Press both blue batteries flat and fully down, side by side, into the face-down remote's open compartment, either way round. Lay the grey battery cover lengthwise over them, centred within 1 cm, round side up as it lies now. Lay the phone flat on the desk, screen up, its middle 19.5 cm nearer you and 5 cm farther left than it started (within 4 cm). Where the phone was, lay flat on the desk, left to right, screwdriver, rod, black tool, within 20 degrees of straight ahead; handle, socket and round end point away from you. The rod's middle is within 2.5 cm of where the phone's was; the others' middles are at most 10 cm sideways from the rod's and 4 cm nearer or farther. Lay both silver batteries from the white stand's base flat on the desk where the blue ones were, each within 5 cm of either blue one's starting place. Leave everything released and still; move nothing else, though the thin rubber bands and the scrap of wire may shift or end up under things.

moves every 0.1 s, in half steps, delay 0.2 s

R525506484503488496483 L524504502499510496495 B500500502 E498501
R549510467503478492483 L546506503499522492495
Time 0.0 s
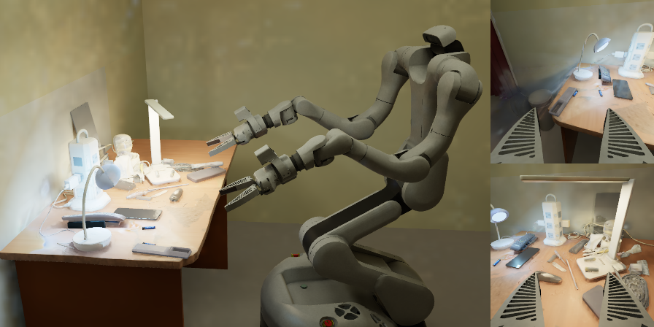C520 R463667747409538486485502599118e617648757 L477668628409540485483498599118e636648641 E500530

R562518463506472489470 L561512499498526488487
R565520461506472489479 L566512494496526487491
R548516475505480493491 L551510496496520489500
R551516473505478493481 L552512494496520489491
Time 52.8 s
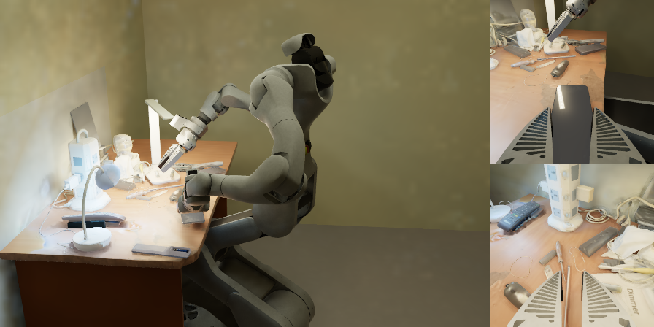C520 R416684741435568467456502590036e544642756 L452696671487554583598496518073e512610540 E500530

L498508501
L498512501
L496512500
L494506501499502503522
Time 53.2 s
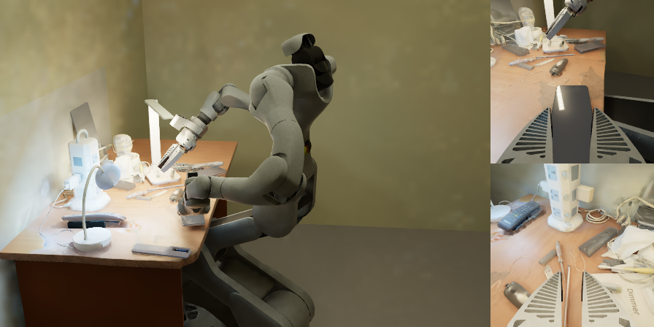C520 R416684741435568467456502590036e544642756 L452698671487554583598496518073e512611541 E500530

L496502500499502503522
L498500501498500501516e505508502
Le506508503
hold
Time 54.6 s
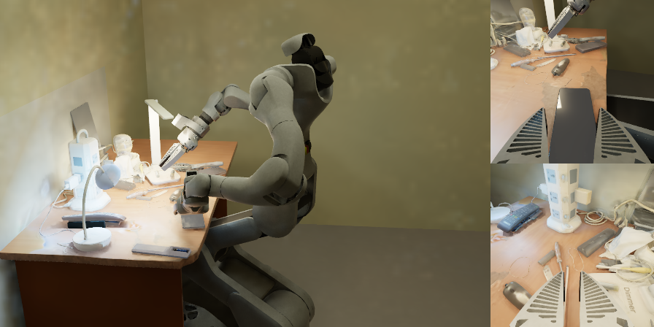C520 R418684743432566468458501591023e549644755 L451695671486554583598498518093e513611540 E500530

R556540502495504507500 L549468477
R552542500496502505500 L553472476
R537530496 L537482485
R519514497 L531488486
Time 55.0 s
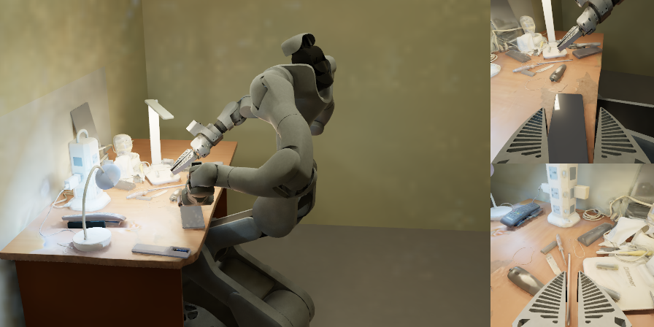C520 R428690745427560468460501592019e565647751 L456688668487554583598497518093e519605538 E500530

R506504499 L527488488
L526490489e543494504
L521492489e542500507
L513492491
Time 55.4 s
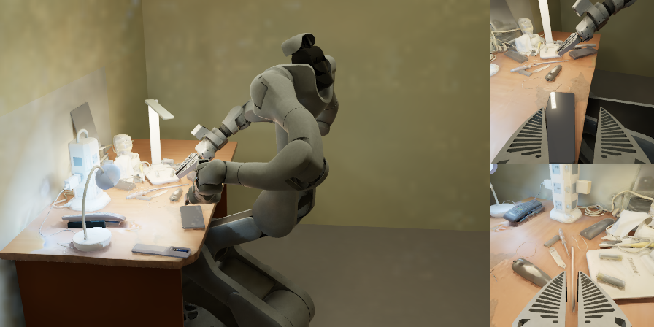C520 R431693744427560467460501592019e570647750 L462685665487554583598497517093e526600537 E500530

L512492493
L513494495
L515494494e532504510
L514494493e538508512
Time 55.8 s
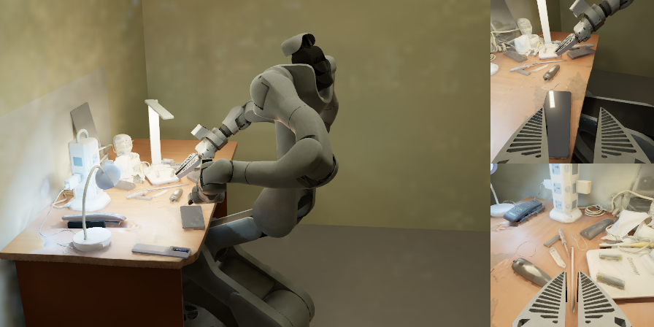C520 R431693744427560468460501592019e570647750 L464684663487554583598497518093e532599538 E500530

L505492497
L503496501
hold
hold
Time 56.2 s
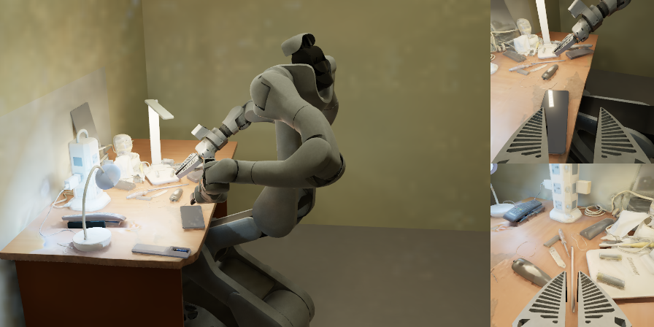C520 R431693744427560468460501592019e570647750 L466683662487554583598496518093e537600540 E500530

hold
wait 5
R486514496
R475526491499500503500
R470526491
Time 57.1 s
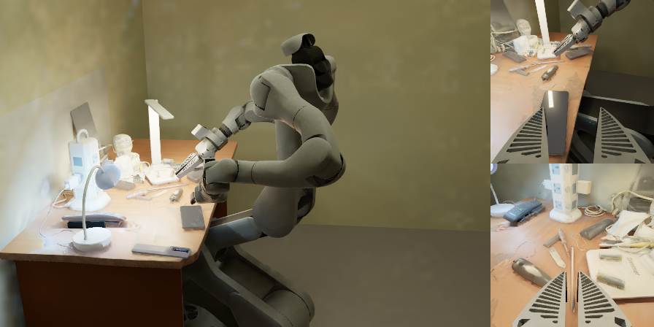C520 R431694744427560467460501592019e570648749 L467683663487554583598497517093e537599540 E500530

R474518493
R478514496
R480512497
R485510497
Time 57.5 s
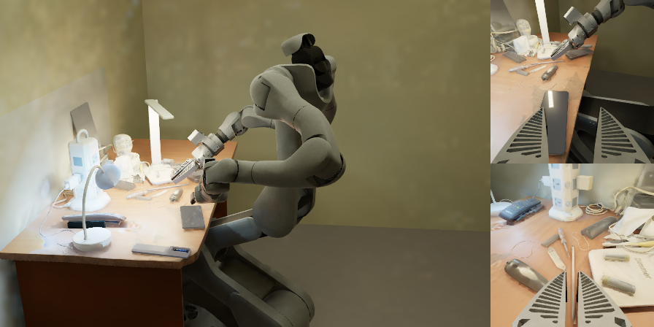C520 R427699742426559467460501592019e567649747 L467683663487554583598497517093e537599540 E500530

R490506498
R490506498
R487508498
R487508498
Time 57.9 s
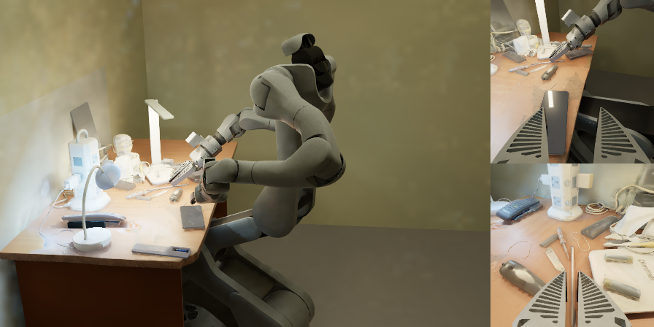C520 R425700741426559467460501592019e565649747 L467683663487554583598497517093e537599540 E500530

R490508498
R492506498
R493504499
R496502500
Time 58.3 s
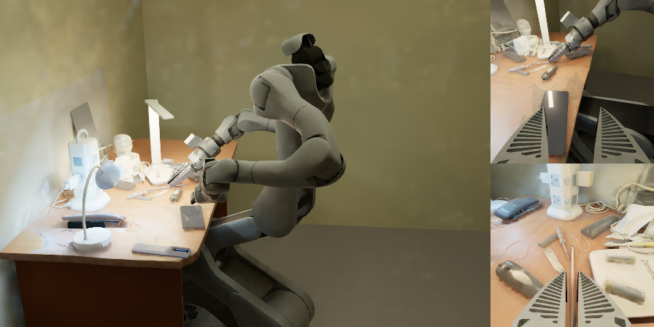C520 R424702741426559467460501592019e564650746 L467683663487554583598497517093e537599540 E500530

hold
hold
hold
hold
hold
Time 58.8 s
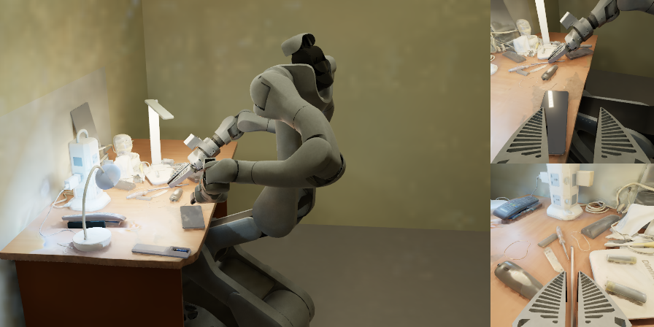C520 R423702741426559467460501592019e564650746 L467683663487554583598497517093e537599540 E500530

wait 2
R499502498
R500504500
hold
R500504500
R500504500500498500495
R500502500500498500495
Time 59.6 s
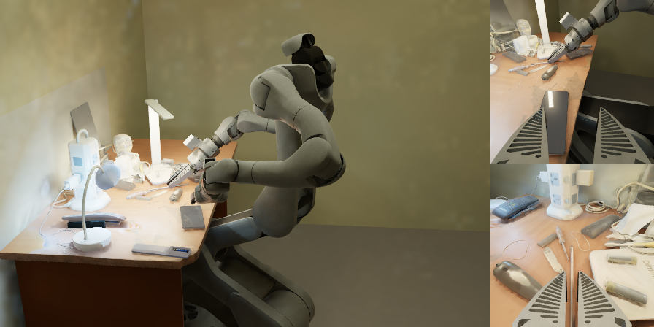C520 R423703741426559467460501592019e564650746 L467683663487554583598497517093e537599540 E500530

R502502499499498498491
R502502499499500498493
R503502501500500500494
R502500499500500500495
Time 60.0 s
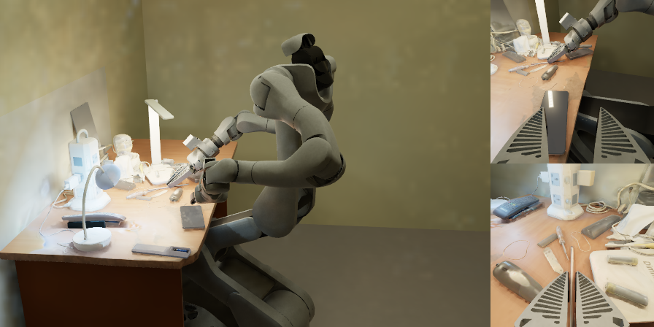C520 R422703741426559467460501591009e563650746 L467683663487554583598497517093e537599540 E500530

R502500499500500500495
R502502499500500500495
R502502499500500500495
R502500499500500500505
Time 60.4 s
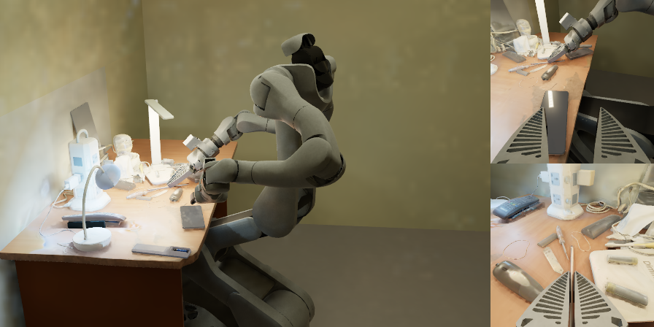C520 R423703741426559467460501591005e563650746 L467683663487554583598497517093e537599540 E500530

R500500500
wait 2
R499472498
R498444496
R488446473500504500500
R479462448501506502500
R480474441
R480482441498504501500
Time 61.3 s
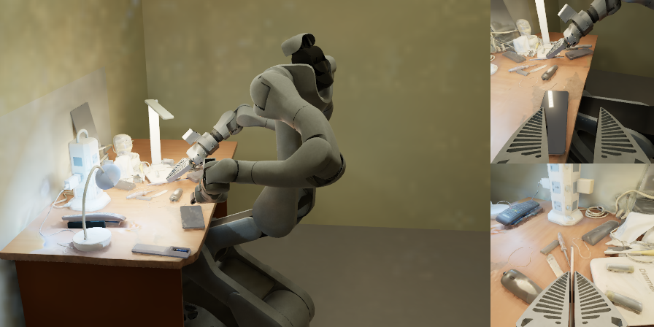C520 R422696738426559469461501592005e562650746 L467683663487554583598497517093e537599540 E500530

R477486435500506500500
R475486423498506501500
R480486454
R482488453498504501500
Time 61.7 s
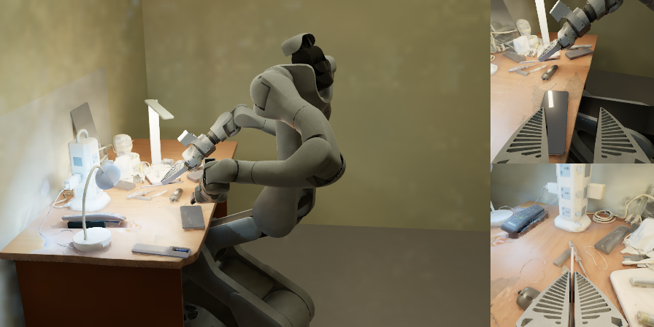C520 R418694723425559472466501594005e558654738 L467683663487554583598497517093e537599540 E500530

R478492441501506502500
R475490423499506503500
R482490453
R484494452500504500500
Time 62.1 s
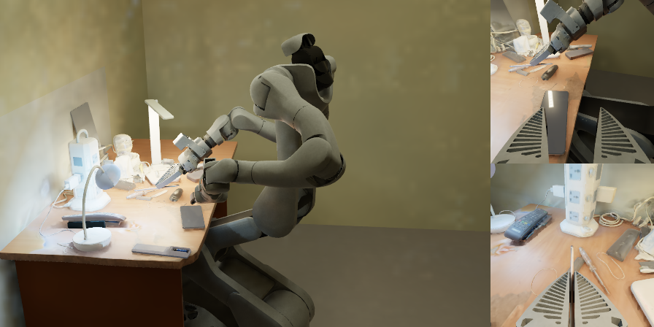C520 R415693714423559474469501595005e555656730 L467683663487554583598497517093e537599540 E500530

R480498441502506499500
R475494423497504499500
R483494455
R483498455498504501500
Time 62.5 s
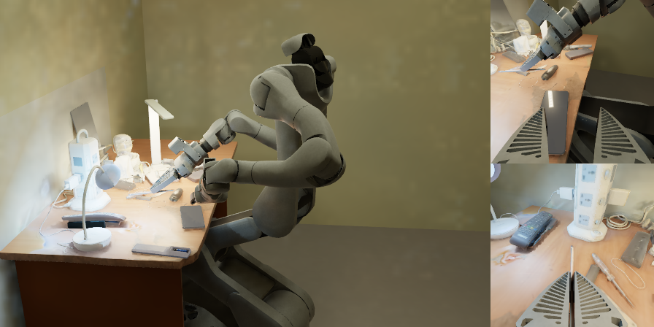C520 R412693702423559477472501596005e551657720 L467683663487554583598497517093e537599540 E500530

R479504443501506502500
R479506423500506500500
R485502451
R487504455497504499500e489496474
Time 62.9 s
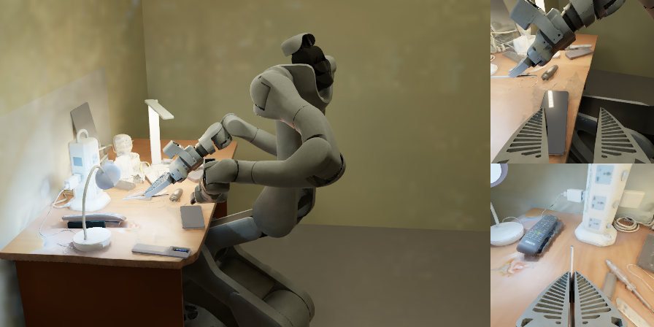C520 R408694690421559481476500597005e548657711 L467683663487554583598497517093e537599540 E500530

R487512455e490496472
R483504450498502501500
R483500464
R491510475
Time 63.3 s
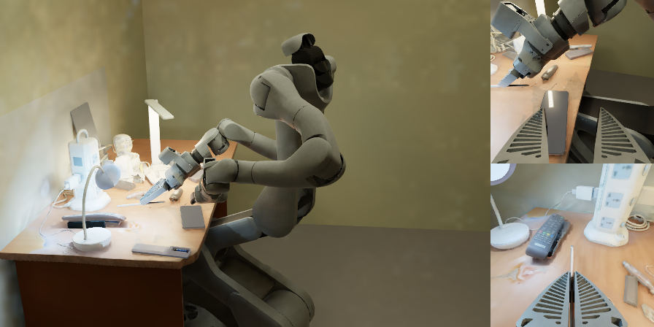C520 R406695682421559482479501598005e546657704 L467683663487554583598497517093e537599540 E500530

R496518488
R499520494
R499518494
R500518496
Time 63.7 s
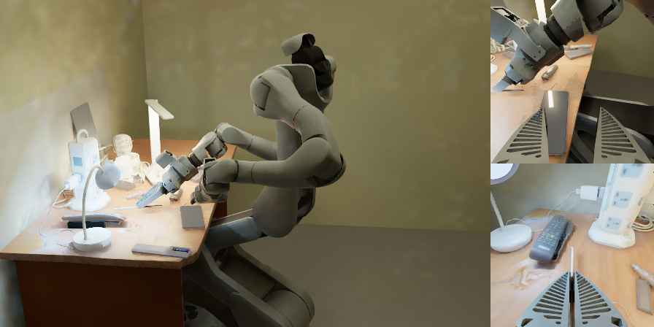C520 R405697679421558482479502598005e546656701 L467683663487554583598497517093e537599540 E500530

R501512497
R501512497
R501514497
R501514497
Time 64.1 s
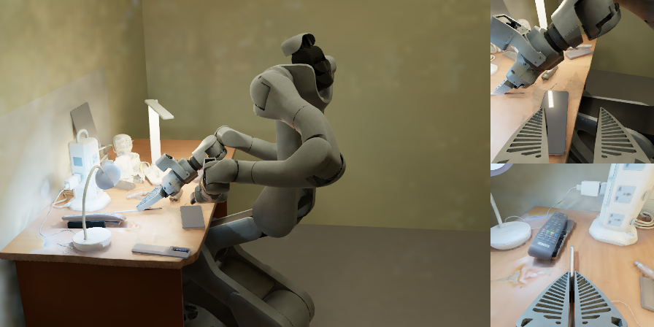C520 R404700678421558482479502598005e546656701 L467683663487554583598497517093e537599540 E500530

R503508496500500500514
R502504495500500500513
R500502496500500500508
hold
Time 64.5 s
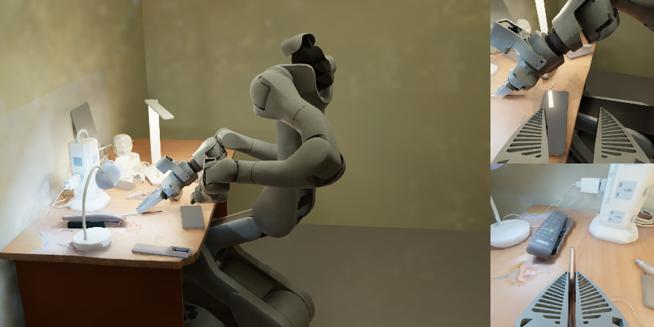C520 R405702678421559482479502598012e547657701 L467683663487554583598497517093e537599540 E500530

hold
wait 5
R500470504
R501438506
R496440536500492500507
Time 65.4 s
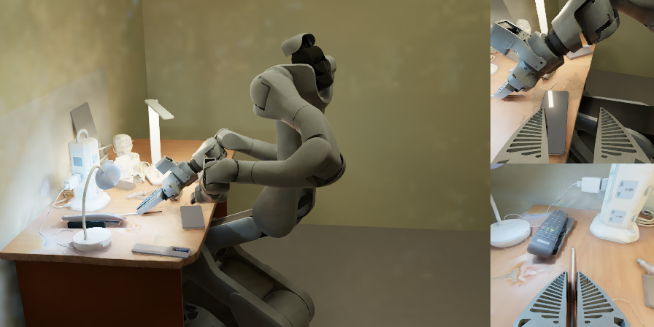C520 R405701678421559482479502598016e547657702 L467683663487554583598497517093e537599540 E500530

R494458562500484500507
R496476570503484501505
R496484570503484501507
R497488576503482501507
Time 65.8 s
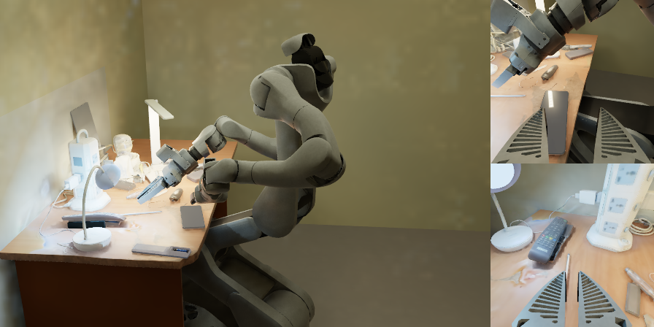C520 R405692686423559475471502596021e543656712 L467683663487554583598497517093e537599540 E500530

R495486580504484503500
R496492582503484501505
R496496582501482502500
R494494582501482502500e495466593
